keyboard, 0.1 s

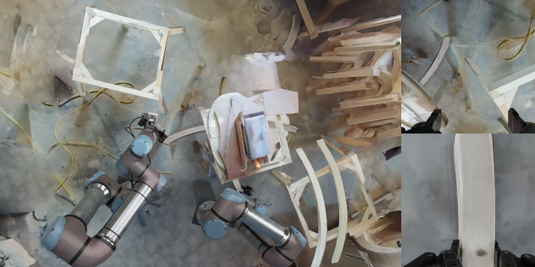R 462 2284 -703, -24 95 19, -88 -14 -45, 45. L -78 1680 -187, 15 97 17, -76 0 65, 88. Camera 2325, 8 99 -13, 100 -8 0

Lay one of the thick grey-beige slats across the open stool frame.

R> r5 s3 k1 x40 L> d9 f28 s4 e2
